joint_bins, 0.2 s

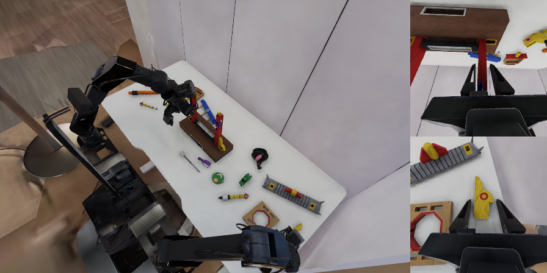R joints -43 141 -33 -70 30 -19, 370 -565 13, 84 -12 -53, -15 -99 -2, 56. L joints -36 128 -97 34 15 146, 412 84 135, 49 -4 -87, 0 100 -5, 33. Camera 30 -471 900, 37 43 -82, 76 -65 0

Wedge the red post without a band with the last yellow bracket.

128 130 126 128 128 128 43 128 128 128 128 128 128 90
